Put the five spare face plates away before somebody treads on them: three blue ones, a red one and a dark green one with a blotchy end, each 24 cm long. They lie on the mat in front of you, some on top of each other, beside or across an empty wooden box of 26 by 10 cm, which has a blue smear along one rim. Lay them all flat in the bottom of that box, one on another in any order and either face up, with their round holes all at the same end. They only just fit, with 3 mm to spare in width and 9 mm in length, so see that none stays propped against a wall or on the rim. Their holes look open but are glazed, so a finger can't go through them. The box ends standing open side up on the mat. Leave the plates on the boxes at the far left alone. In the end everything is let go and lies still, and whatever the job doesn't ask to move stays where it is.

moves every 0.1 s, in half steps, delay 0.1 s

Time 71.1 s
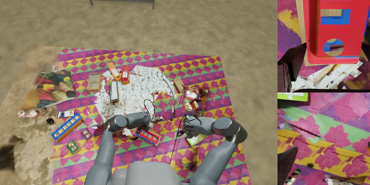C562 R606839325500600497420498439101e616682293 L505867343486598489457484411079e464728313

hold
hold
hold
hold
L502474500500500500523
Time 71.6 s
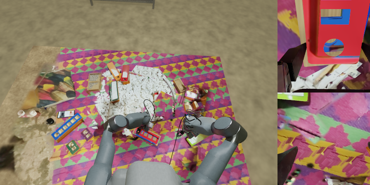C562 R606839325500600497420498439101e616682293 L505867343486598488457483411079e463728313

L502448498500500500523
L517414495500500500519
L531398487500500500506
L548392478e475444516
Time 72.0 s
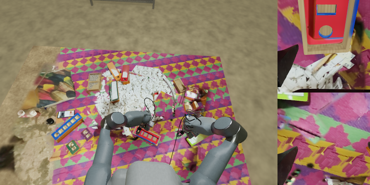C562 R606839325500600497420498439101e616682293 L506856342485598489458483411100e460720316

L551396474e480452511
L558398471
L557396473
L535436486
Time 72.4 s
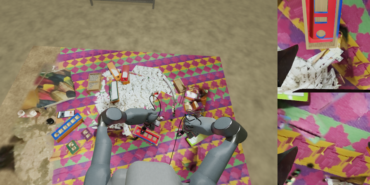C562 R606839325500600497420498439101e616682293 L515835337485598488459483411100e457710318

L513478494
L496500497
hold
hold
